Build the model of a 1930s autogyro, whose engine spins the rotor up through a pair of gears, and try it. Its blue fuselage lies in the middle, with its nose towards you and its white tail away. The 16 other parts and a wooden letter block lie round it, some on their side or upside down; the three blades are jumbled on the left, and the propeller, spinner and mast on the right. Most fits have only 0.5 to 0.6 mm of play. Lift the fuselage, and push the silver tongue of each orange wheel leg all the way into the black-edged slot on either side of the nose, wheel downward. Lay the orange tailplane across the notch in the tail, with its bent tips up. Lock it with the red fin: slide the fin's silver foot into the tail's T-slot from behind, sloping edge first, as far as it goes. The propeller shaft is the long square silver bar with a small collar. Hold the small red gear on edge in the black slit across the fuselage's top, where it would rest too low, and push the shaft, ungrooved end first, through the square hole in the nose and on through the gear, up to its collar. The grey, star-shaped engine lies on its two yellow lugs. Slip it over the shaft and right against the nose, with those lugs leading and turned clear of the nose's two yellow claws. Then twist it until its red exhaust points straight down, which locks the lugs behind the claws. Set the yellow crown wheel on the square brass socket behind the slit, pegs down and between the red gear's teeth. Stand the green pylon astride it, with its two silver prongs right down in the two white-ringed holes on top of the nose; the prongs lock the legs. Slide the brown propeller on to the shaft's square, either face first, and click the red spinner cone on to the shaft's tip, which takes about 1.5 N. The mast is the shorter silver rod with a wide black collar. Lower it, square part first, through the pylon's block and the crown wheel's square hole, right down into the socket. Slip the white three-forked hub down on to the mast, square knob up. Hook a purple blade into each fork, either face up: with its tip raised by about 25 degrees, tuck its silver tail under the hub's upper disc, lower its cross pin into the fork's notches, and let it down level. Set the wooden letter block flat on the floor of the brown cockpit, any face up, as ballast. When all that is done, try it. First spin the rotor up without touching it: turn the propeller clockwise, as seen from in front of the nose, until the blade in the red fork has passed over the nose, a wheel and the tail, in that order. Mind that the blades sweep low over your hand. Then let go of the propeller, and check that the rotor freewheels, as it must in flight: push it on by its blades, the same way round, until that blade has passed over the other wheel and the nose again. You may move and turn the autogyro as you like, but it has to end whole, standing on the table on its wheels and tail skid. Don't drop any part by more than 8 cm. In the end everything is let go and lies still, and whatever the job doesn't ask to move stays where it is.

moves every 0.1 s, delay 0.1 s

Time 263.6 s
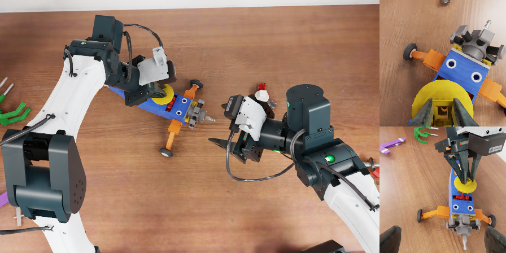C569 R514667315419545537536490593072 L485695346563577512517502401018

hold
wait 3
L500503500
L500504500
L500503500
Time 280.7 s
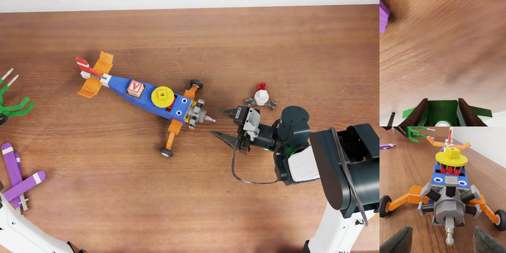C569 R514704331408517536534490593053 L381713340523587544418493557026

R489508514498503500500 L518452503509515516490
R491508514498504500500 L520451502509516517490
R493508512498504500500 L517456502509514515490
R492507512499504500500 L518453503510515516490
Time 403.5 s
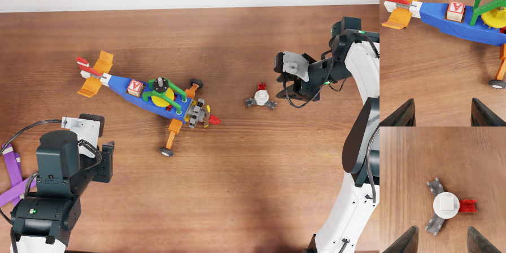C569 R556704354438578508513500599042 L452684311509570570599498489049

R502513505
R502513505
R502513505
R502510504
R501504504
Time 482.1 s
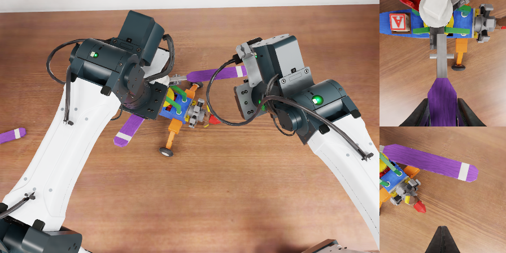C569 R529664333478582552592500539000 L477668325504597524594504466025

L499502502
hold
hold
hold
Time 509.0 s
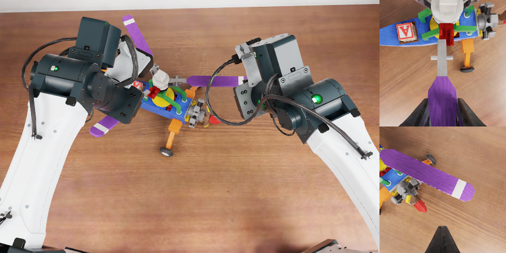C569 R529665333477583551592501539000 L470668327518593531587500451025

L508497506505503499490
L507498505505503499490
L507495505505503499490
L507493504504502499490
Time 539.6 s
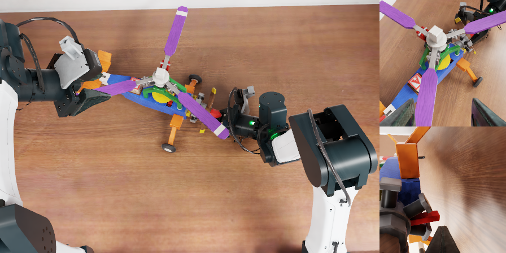C569 R509718339410529531528596491000 L458663334568564535543503410050

R499501496
R499500497
hold
hold
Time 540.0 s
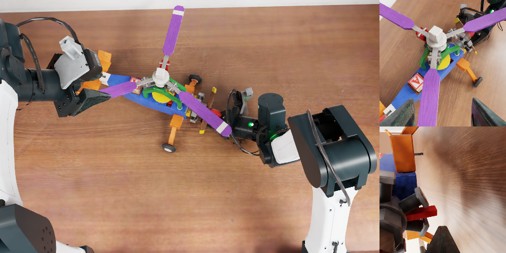C569 R509719338409530529528595490000 L458663334568564535543503410050

hold
hold
hold
R498497494501501501500
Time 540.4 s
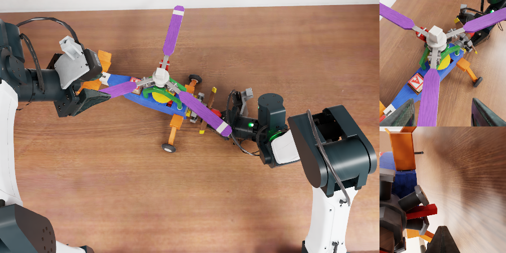C569 R509718337409530529528595490000 L458663334568564535543503410050

R495495486
R494488483501502503500
R494482485501503504500
R498477495501504506500
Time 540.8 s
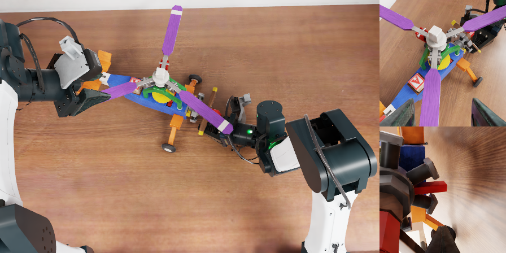C569 R507716332408527528526596493000 L458663334568564535543503410050

R501474502500504506500
R504474509500503507500
R506472512501503507500
R508476516501502508500
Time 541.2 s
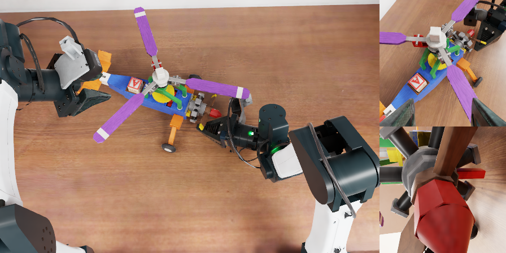C569 R506708330406521529520598494000 L458663334568564535543503410050

R510478520502502508500
R510483525502502507500
R510488526501503505500
R509495523500503504500
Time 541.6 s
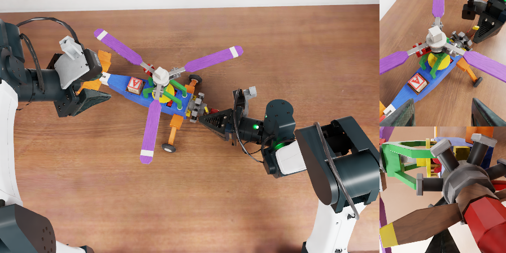C569 R507702333405513528513599497000 L458663334568564535543503410050

R508501521499503502500
R508506521498504501500
R509508521498504501500
R509509520498504501500
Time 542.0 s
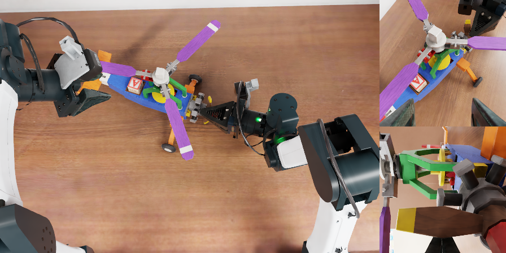C569 R508699336404509527509600499000 L458663334568564535543503410050

R509509521497505500500
R509509522498506500500
R509509521498506499500
R508509519498506499500
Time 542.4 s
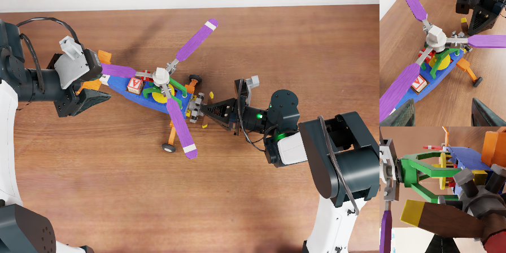C569 R509698338404509526509600499000 L458663334568564535543503410050

R508509517498506499500
R508509516498505499500
R508509516498505499500
R508509515499506499500
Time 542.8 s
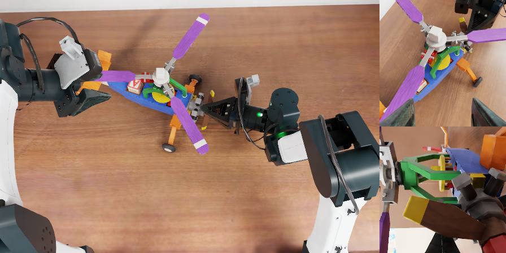C569 R509699339404509526509600498000 L458663334568564535543503410050

R506508512499505500500
R504507508499504500500
R503505506499503500500
R501502503
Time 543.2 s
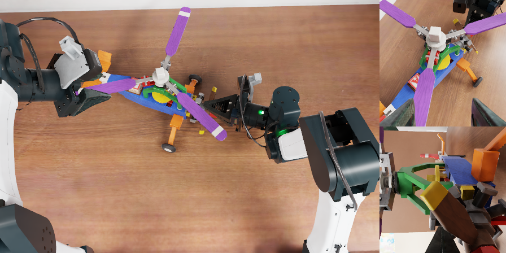C569 R510700341405509529509600498000 L458663334568564535543503410050

hold
hold
hold
hold
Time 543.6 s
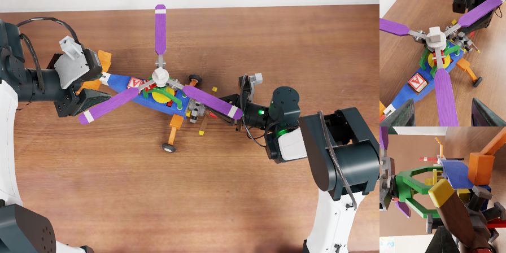C569 R511701342405510531509600497000 L458663334568564535543503410050

hold
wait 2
R496500489499500499500 L501503504497493501491
R492501478499501498500 L502507508495486503491
R494505470498501496500 L502510508492480504486
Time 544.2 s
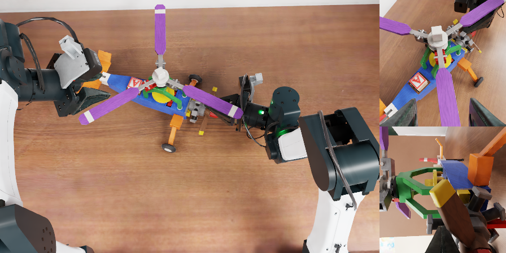C569 R511702342406510532509599496000 L457663335567565537545504411044

R495503466499500494500 L504510505489477504490
R509498470501499495500 L503510505488475504486
R522495474502498497500 L501512507487474504490
R531491476502497497500 L500513507487473505487
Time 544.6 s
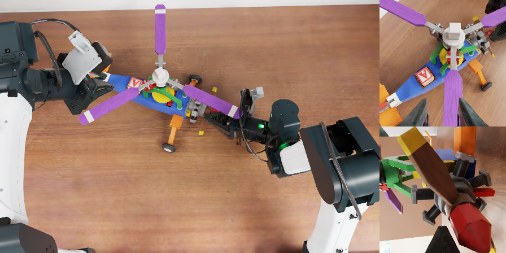C569 R512704334407516534514599491000 L459665338556570544562501421025

R536486477504496498500 L498513508488473505491
R535479474508494496500 L497512508490474505489
R534479472509493495500 L496510507491476505493
R527478473511492495500 L496508506493479505500
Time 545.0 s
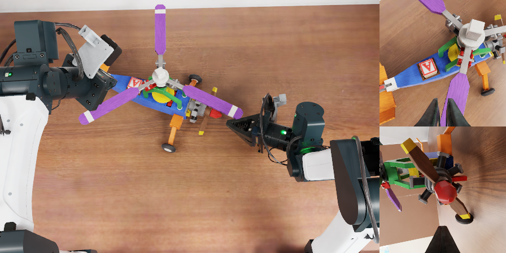C569 R526704329410523536518597483000 L460669340542578547578496437007

R526475475514492493500 L497507507494480505495
R527474476515492491500 L497506508495481505495
R530468483520493489500 L497506509495482505500
R525459491526493485500 L497506511494480505500
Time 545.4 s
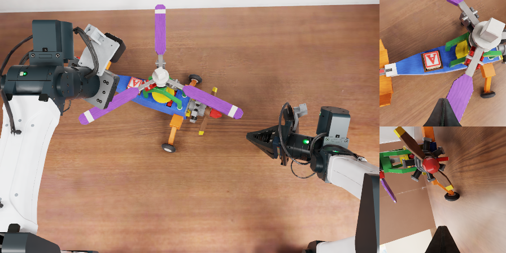C569 R537702321412533533526593475000 L460671340530583547588495452000

R519458494525493482500 L497506513494480506500
R511466498523493484500 L497505512496483505500
R500473505519495486500 L496503511497486504500
R491481505513496489500 L495501510498488504500
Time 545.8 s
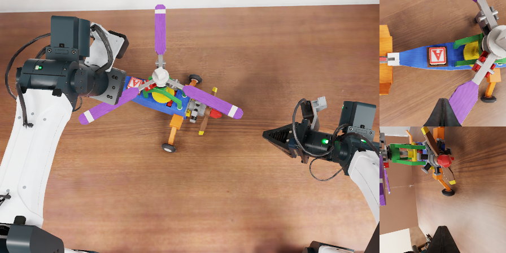C569 R544692319416542535541591490000 L460674342520587545594496467000

R487482504508498491500 L497500510499490503500
R486482504506499493500 L499500509499492503500
R488483503505500495500 L499500508500494503500
R490484502504500496500 L499500508500495503500
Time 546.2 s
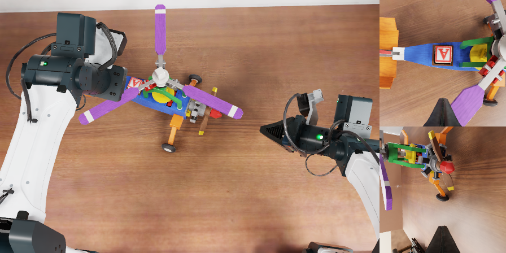C569 R541689321421549537552586497000 L460675343514589544597497475000

R490484502503499497500 L499500508500495503500
R491484502504499498500 L500500508500496503500
R492486500503499499500 L500501509498492503500
R494488498503499501500 L501502510497489504500
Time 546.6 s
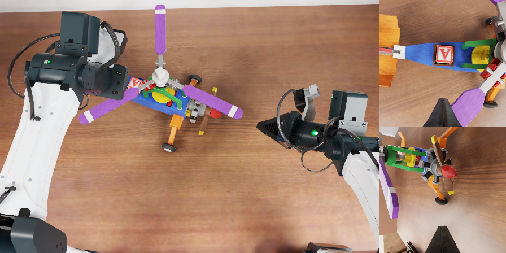C569 R540688322423552538555584497000 L460675343512589543598497478000

R494488497503498501500 L500501511498490504500
R494487497503497502500 L499500509500493503500
R494487497504497502500 L497499508501495503500
R494487497504497502500 L498498507502497502500
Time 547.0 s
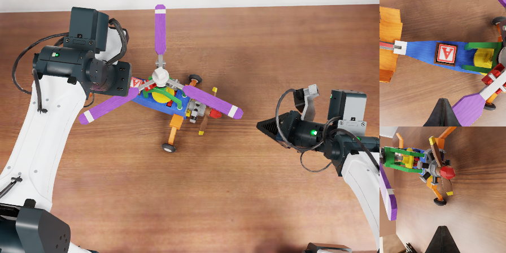C569 R540688323424552538555583497000 L460676344508591541599498485000

R494489496503497502500 L499498507502498502500
R495493497502498502500 L500498507
R497496498 L500498506
R498498498 L500499505
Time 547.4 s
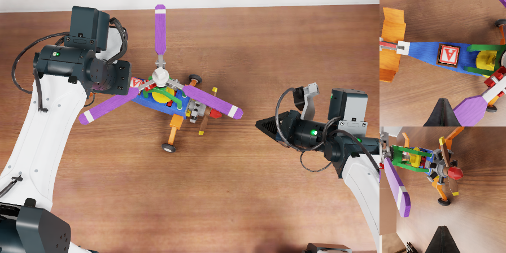C569 R538685322423550539555584500000 L460676345506591541599500487000

L500500503
L500499503
hold
hold
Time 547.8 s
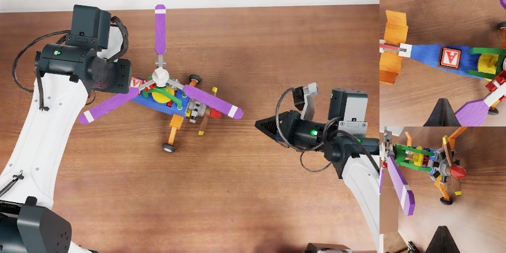C569 R538685322422550538554584501000 L460675345505591542599500488000

hold
hold
L501510500
L501519500
L500530494
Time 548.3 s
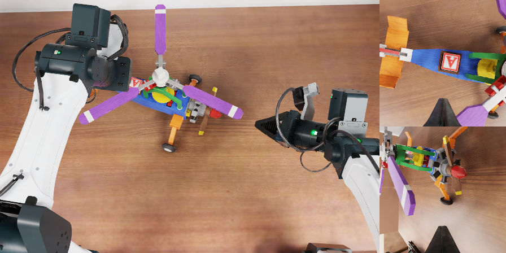C569 R538685322422550539554584501000 L460675347505589545599500488000

L500538487495501501500
L502529479496502501500
L505518471497503501500
L510506464498505500500
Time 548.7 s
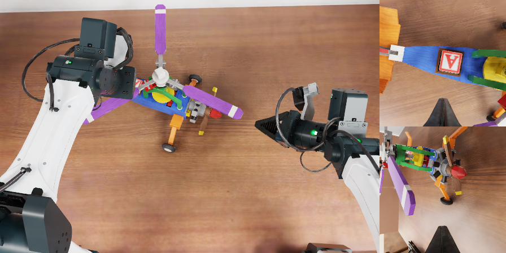C569 R538685322422550538554584501000 L461685346505590542599500487000

L514498463500506500500
L519497464501508500500
L522501465500509500500
L524503469499510500500
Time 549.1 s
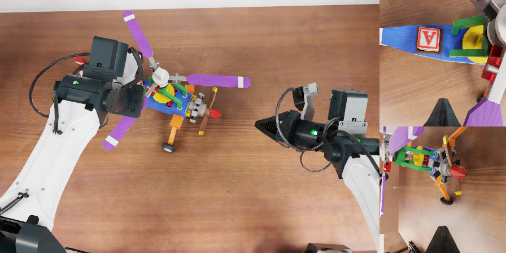C569 R538685322422550538554584501000 L467685336509590542598501479000

L526503472499510500500
L528503476499511500500
L530503479499511500500
L530503484499511500500
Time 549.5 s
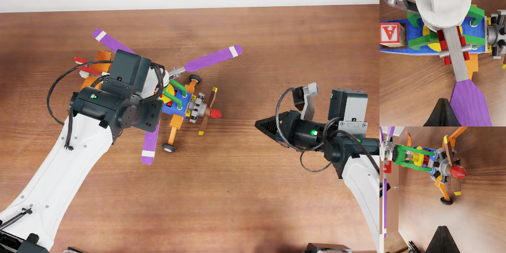C569 R538685322422550538554584501000 L478685330514590541594501467000

L531503489499510501500
L531503497499509501500
L533502504499508500500
L531500511500507500500
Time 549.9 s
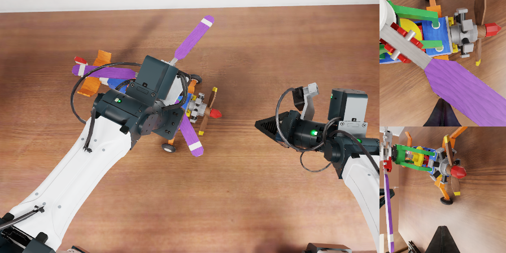C569 R538685322422550538554584501000 L491686328519591538589501454000

L530499514500506500500
L527499519500504500500
L525500521499503500500
L520500523
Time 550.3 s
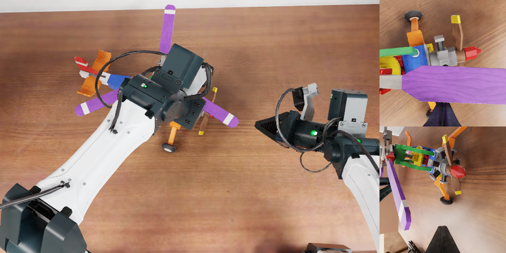C569 R538685322422550538554584500000 L501685335521590538587501450000

L518501525
L512501521
L508501517
L503501513499499501500
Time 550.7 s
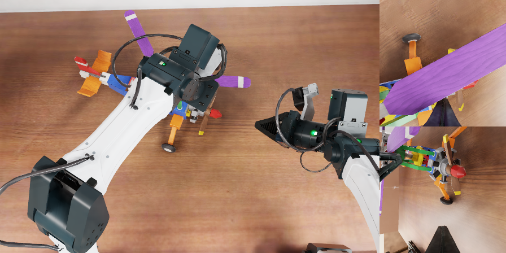C569 R538685322422550538554584500000 L506685343521590538586501450000

L501500514
L499501514
L498501515498498501500
L496492512
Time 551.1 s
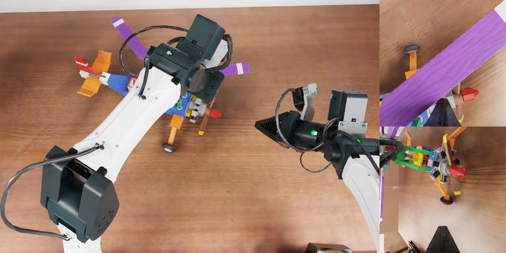C569 R538685322422550538554584500000 L509684347521590538586501450000

L494483510
L493472506
L494467504
L495479503
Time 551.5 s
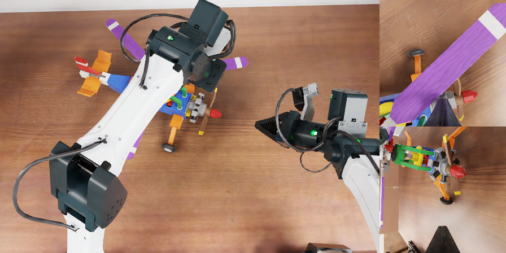C569 R538685322422550538554584500000 L509678350520591537587501450000

L495493503
L494505501
L493508500497499501500
L493506499
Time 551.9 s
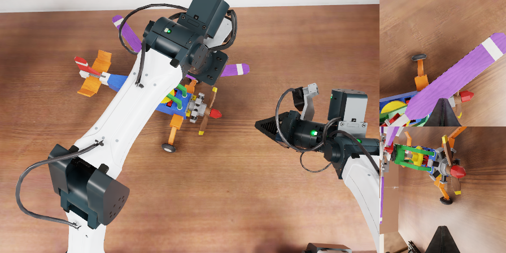C569 R538685322422550538554584500000 L510673351521590539587501450000

L493505499
L494505499
L497505498
L498504498
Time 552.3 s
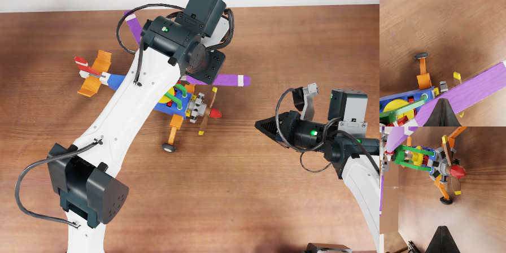C569 R538685322422550538554584500000 L508673351521590538587501452000

L499504498
L499504498
L499503498
L500502499
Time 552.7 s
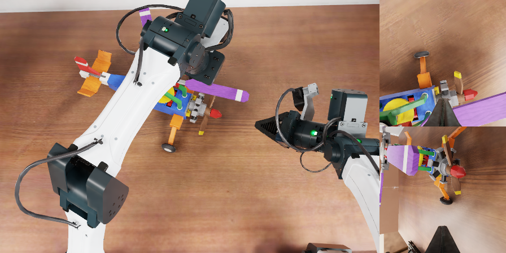C569 R538685322422550538554584500000 L508674351520590538588501452000

hold
hold
hold
hold
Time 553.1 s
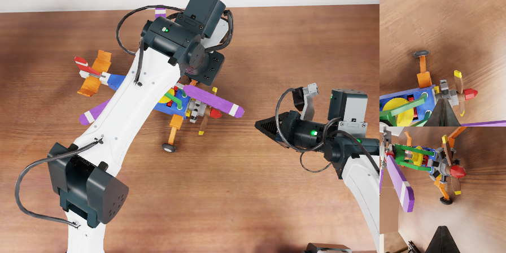C569 R538685322422550538554584500000 L508674351520591537588501452000

hold
hold
hold
hold
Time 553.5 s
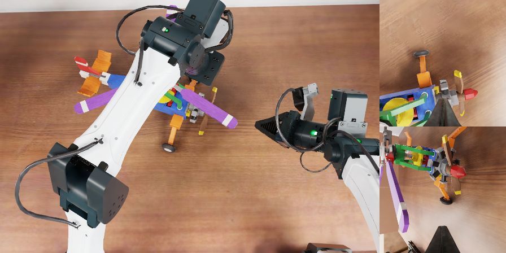C569 R538685322422550538554584500000 L508674351520591537588501452000

hold
hold
hold
L484486497499496501500
L468473495497493501500
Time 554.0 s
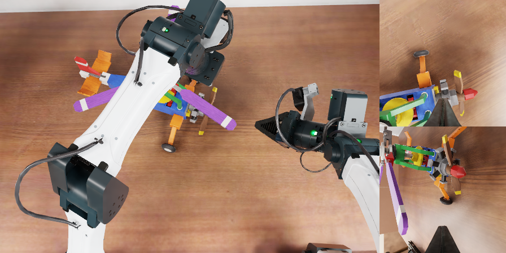C569 R538685322422550538554584500000 L506675349518592535588501452000

L460464499499490500500
L461460505503489498500
L463466500502490498500
L476471500503493498500
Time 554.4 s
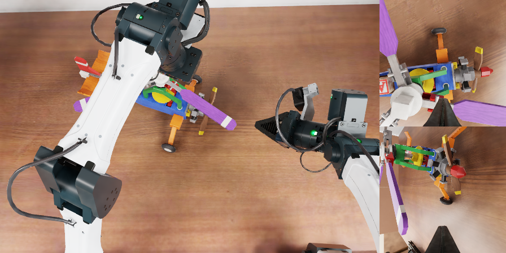C569 R538685322422550538554584500000 L492670347511595528592501461000

L475474499504493498500
L469478497504491498500
L460481494502489499500
L469482493503492499500
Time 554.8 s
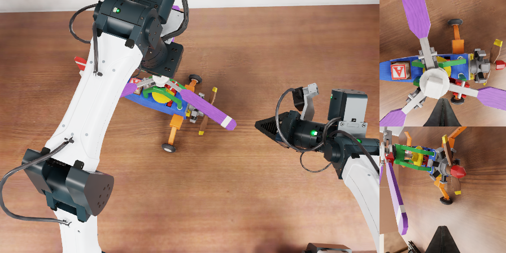C569 R538685322422550538554584500000 L481668347508596528595501469000

L472491493502493499500
L471500492501493500500
L470503494501492500500
L473500496502493500500
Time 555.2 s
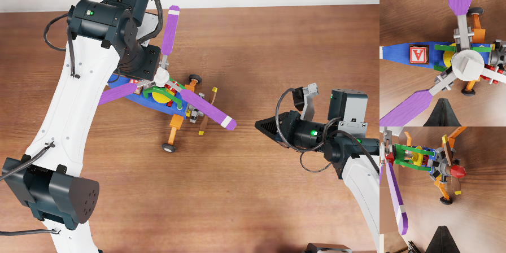C569 R538685322422550538554584500000 L471671345505597524597500477000

L480498497503495500500
L485497497504496500500
L487497498504497500500
L489495498505497500500
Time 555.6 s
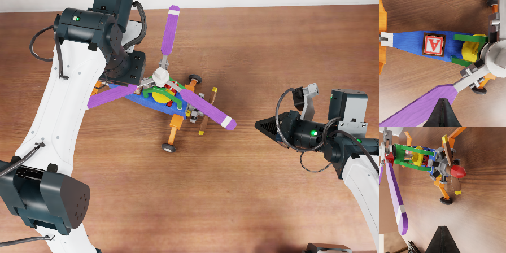C569 R538685322422550538554584500000 L465675344503597522598501482000

L491493499505498500500
L492492499505498500500
L492491500505498500500
L492492500505498500500
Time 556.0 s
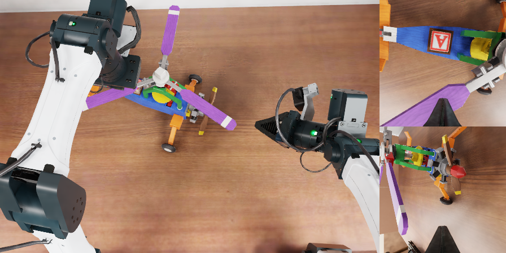C569 R538685322422550538554584500000 L463678343503598522599501484000

L492492500505498500500
L494490500505499500500
L496487501505500500500
L498486502505500500500
